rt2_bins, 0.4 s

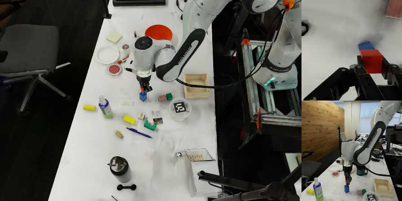R 614 116 94, 2 -1 -100, -57 82 -2, 30. Camera 520 697 1056, 5 -47 -88, -99 -11 1

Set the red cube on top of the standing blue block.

0 128 132 124 128 128 128 255
